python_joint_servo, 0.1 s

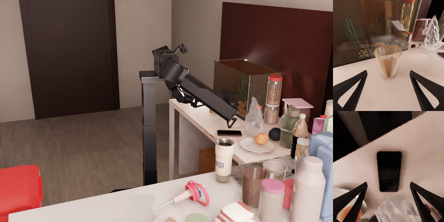R joints -55 19 82 -97 114 90 -85, 498 -76 73, -8 2 -100, 24 97 0, 98. L joints 20 -70 -85 110 73 33 46, 440 328 85, 96 -23 -16, -23 -97 0, 99. Torso joints 35. Base. Camera -206 -2019 896, 15 93 -34, 99 -16 0
right.servo_j([-0.958, 0.331, 1.430, -1.693, 1.984, 1.562, -1.487])
right.gripper.move(0.098)
left.servo_j([0.350, -1.230, -1.475, 1.928, 1.281, 0.577, 0.796])
left.gripper.move(0.099)
torso.move(0.035)
base.move(0.000, 0.000, 0.000)

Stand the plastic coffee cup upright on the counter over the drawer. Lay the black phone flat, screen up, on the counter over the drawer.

right.servo_j([-0.958, 0.331, 1.432, -1.693, 1.963, 1.556, -1.475])
left.servo_j([0.350, -1.230, -1.478, 1.928, 1.281, 0.578, 0.797])
left.gripper.move(0.100)
